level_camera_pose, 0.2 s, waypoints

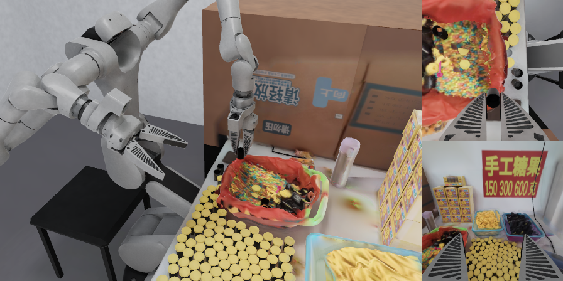R -95 518 679, 87 38 -31, -34 1 -94, 119. L 111 764 1045, 2 100 3, -92 1 40, 28. Camera 896, 0 56 83, 100 0 0
R476630420587538469466501406119 L528691511502600503408501540028

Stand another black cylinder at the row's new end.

L519690522500600501407500538023
